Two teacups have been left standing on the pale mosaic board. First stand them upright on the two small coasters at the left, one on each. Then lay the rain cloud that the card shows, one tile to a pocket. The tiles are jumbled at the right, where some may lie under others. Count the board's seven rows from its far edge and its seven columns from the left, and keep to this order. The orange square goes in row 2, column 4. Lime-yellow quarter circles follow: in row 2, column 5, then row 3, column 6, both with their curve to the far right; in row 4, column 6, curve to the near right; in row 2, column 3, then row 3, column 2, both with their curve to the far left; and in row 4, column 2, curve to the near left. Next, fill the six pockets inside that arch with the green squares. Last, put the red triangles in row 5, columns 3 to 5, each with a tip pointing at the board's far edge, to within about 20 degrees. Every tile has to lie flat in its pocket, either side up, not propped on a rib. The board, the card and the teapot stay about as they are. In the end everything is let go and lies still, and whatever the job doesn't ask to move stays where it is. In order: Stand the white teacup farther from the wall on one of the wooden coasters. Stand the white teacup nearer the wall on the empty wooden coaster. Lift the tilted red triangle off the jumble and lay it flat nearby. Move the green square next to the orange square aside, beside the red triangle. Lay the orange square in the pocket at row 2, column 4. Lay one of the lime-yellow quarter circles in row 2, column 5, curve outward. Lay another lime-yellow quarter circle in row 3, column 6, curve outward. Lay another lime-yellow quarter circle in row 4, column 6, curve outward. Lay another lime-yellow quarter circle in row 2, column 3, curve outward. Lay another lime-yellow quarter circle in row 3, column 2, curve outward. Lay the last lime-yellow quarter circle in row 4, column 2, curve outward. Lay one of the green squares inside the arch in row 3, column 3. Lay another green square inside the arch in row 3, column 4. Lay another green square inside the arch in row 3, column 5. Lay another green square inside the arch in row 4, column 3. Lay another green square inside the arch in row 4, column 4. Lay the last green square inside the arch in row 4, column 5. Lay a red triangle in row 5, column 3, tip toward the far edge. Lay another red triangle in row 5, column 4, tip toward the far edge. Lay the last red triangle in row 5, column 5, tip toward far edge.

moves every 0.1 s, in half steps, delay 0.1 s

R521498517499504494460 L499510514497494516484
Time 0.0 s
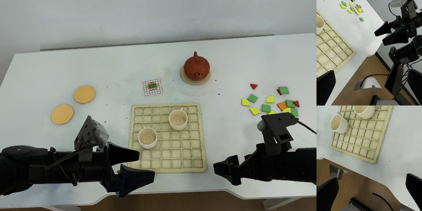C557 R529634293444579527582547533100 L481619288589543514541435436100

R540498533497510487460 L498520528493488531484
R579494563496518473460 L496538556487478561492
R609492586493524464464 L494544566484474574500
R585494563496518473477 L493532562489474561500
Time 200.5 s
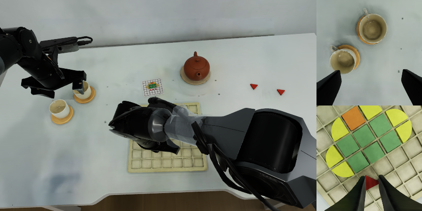C557 R485655315517597519587495451019 L421632347501598517600497508083

R499498504
hold
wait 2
R504512499499498496490
R509524498497496493490
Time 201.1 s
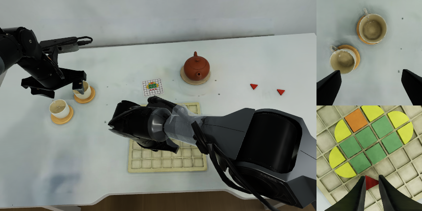C557 R484655316517597520587495451019 L421632347501598517600497508083

R509520498497496493490
R505512497
R502504498
R502502498
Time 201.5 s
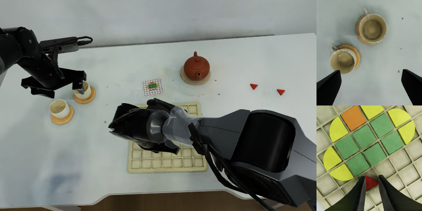C557 R485657316518596520587493452019 L421632347501598517600497508083

R502504498
R502504498
R499502496498500502490
R493500494497500504490
R493500494
R493498494
R493500494
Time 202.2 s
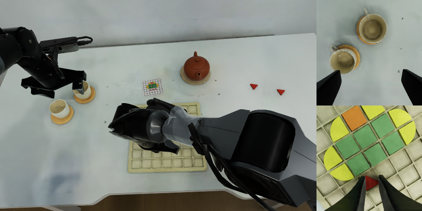C557 R485657316518596520588493453019 L421632347501598517600497508083

R493500494
R495500495
R495500495
R495500497
R496500497
hold
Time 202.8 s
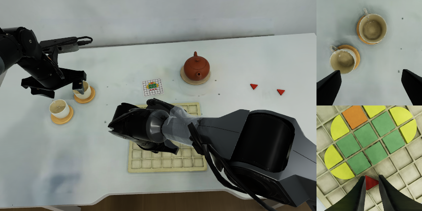C557 R484657315518597519588493452019 L421632347501598517600497508084

hold
hold
R498498500502500502514
R498498500502500502512
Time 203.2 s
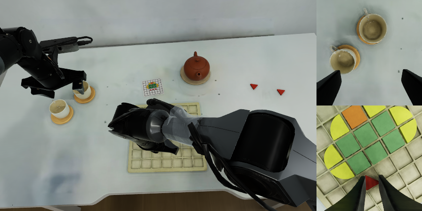C557 R484657315518597519588493452020 L421632347501598517600497508084

R500500500500500502508
R504498501
R504498499
R502498498
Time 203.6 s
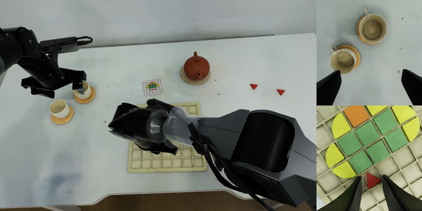C557 R484658315516597519588494452029 L421632347501598517600497508084

hold
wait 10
R506476501
R509454504
R549452529495522505500
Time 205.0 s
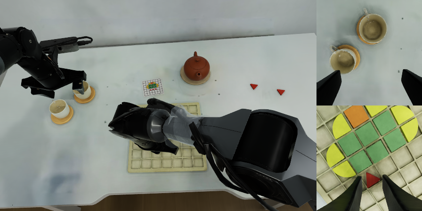C557 R484656315516597519588495453029 L421632347501598517600497508084

R587460551492542509500
R624478573487558512500
R639492580487564514500
R636498582490566518500
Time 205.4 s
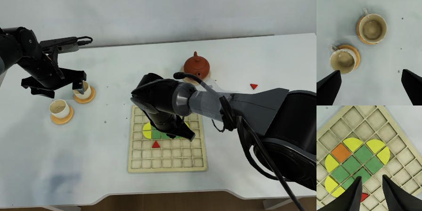C557 R498649324515598510576495435029 L421632347501598517600497508084

R632500583492564519500
R629498584495564522500
R629496584497564522500
R632498583497564522500
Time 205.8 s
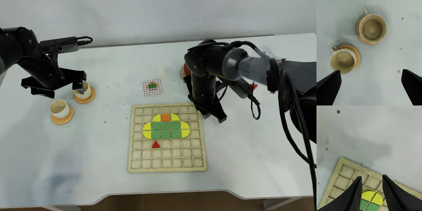C557 R522648337507600501546497411029 L421632347501598517600497508084

R632498581498564520500
R629496584502564521500
R629498586504564521500
R619504578502558519500
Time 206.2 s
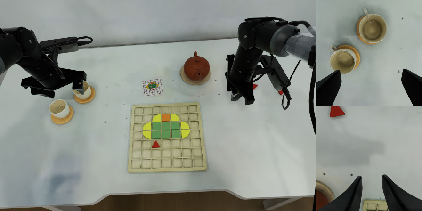C557 R545647351496600500511500401029 L421632347501598517600497508084

R608506570503552517500
R581520554501542513500
R558532543502534511500
R530536525500520508500
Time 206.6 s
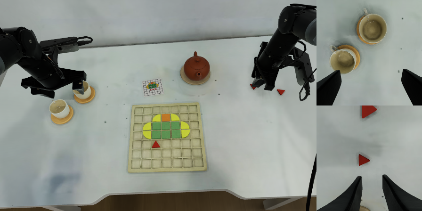C557 R563648362488599504483502402029 L421632347501598517600497508084

R511534517501510504500
R501520513
R499512512
R498508510
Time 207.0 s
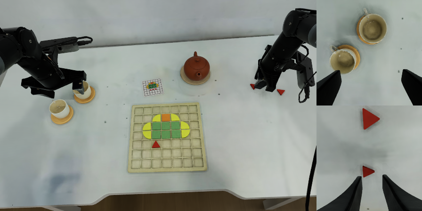C557 R566652363486599504477501403029 L421632347501598517600497508084

R498508508
R498506508
R498506508
R498506508
R499502506
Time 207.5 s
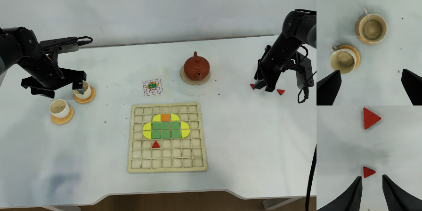C557 R566653364486599504477501403029 L421632347501598517600497508084

R499500504
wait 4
R500510502
R497518504500502502500
R495524503
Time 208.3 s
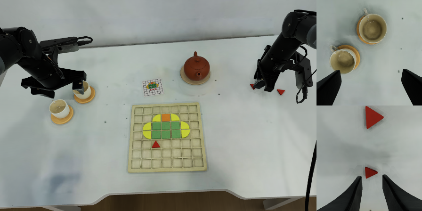C557 R566654365486599505476502403029 L421632347501598517600497508084

R495526503500500502500
R498520502
R498516500
R498510498
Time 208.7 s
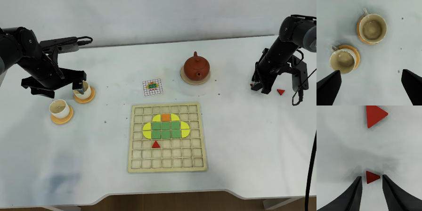C557 R565658365485599505475501403029 L421632347501598517600497508084

R499506496
R499504496
R499504494
R499504494
R499504494
R499504496
R499504496
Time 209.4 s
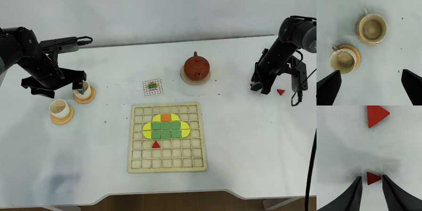C557 R565658366485599506475502403029 L421632347501598517600497508084

R498502498
hold
hold
hold
R500500500500498500479
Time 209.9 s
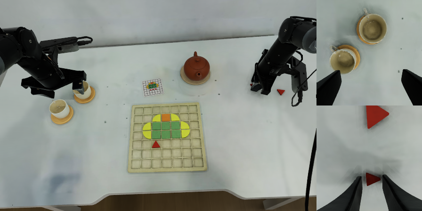C557 R565659365485599505475501403029 L421632347501598517600497508084

R500500500500500500479
R500500500500500500489
R500500500500500500491
R500500500500500502491
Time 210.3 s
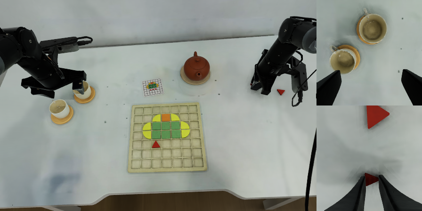C557 R565659365485599505476501403019 L421632347501598517600497508084

R500500500500500500491
R502476498
R506454499500502498490
R470440475501484494490
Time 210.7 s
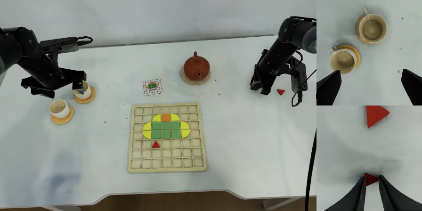C557 R565658365485599505476501403019 L421632347501598517600497508084

R434432454504464491490
R399454428503446486490
R381478414503436484490
R379492413505434485490
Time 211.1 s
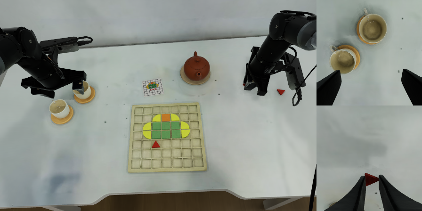C557 R553650357487599503495502400019 L421632347501598517600497508084

R380494418509434486490
R382492420511434486490
R380492422513434486490
R380492422515434487490
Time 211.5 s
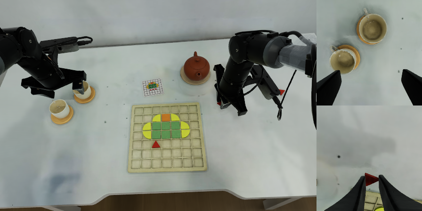C557 R531650341493600501532503405019 L421632347501598517600497508084

R380492422515434489490
R381492422516436491490
R381494424516436491490
R392496432516442493490
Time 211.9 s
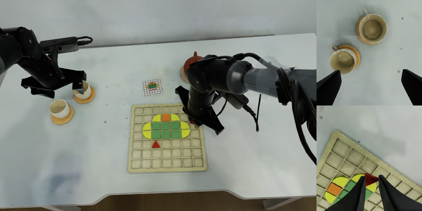C557 R510650327497600506565506424019 L421632347501598517600497508084

R402498439515446495490
R427514458513458497490
R444524474511468496490
R469526491509482498490
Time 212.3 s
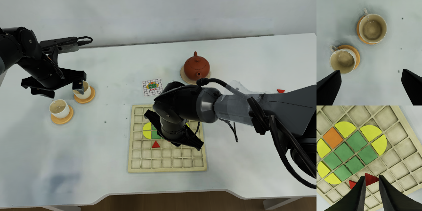C557 R495652315497599511584508446019 L421632347501598517600497508084

R485520503506492499490
R494510509
R498504510
R500500508
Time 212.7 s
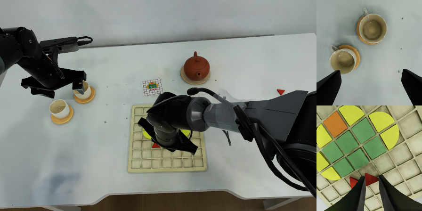C557 R492655314497599513587509451019 L421632347501598517600497508084

R503498507
R503498507
R501498506
R501498506
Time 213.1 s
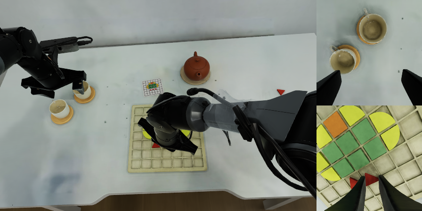C557 R492655314497599513587509451019 L421632347501598517600497508084

R501498504
hold
hold
hold
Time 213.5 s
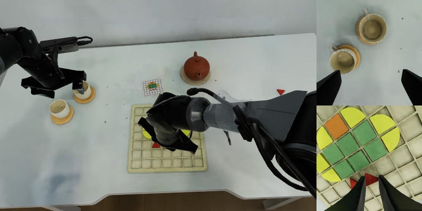C557 R492655315498599514587509451019 L421632347501598517600497508084

R502512498498500498490
R505524497497502495490
R505522497
R502512498
R500506500
R500508500
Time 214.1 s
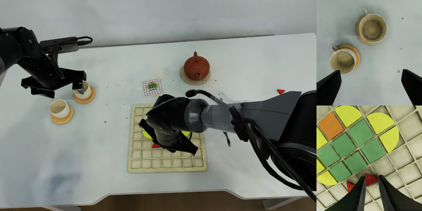C557 R492657315499599513587507451019 L421632347501598517600497508084

R500506500
R500506500
R496506497500498502490
R493504494499498504490
R493502494
R497500495
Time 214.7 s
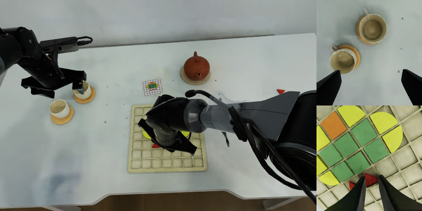C557 R492657315498599514587509451019 L421632347501598517600497508084

R499500494
R499500494
R499500494
R499500494
R499500494
R499500494
R499500494
R499500496
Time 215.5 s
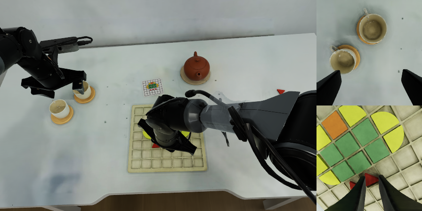C557 R491657315497599513587509451019 L421632347501598517600497508084

hold
hold
hold
hold
R500500498500500500514
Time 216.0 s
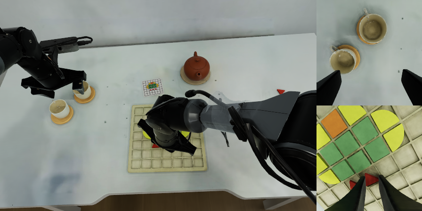C557 R491657315497599513587509451019 L421632347501598517600497508084

R500500498500500500512
R500500500500500500508
hold
hold
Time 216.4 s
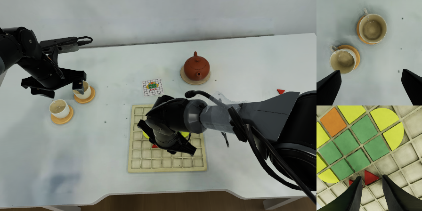C557 R491657314497599513587509451029 L421632347501598517600497508084

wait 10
R504478501
R508456502
R549450520496518501500
R590452539494534501500
R627468557491548502500
R642484562489552502500
